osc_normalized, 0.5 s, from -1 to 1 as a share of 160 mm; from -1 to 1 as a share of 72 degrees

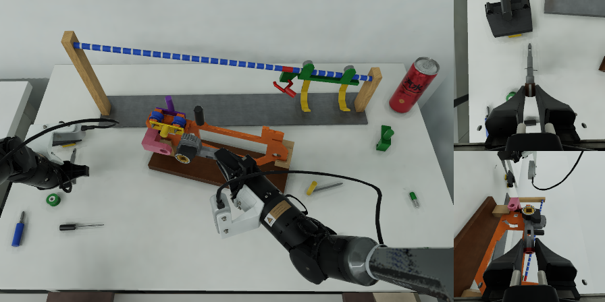R 281 8 182, 77 63 -10, 8 6 99, 18. L 303 353 53, 30 3 -95, 8 -100 -1, 18. Camera -4 -7 705, 50 2 -87, 1 -100 -1

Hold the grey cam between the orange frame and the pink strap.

[0.104, 0.065, -0.291, -0.125, -0.005, 0.020, 0.90, -0.140, -0.161, 0.191, -0.039, 0.059, -0.029, 0.91]
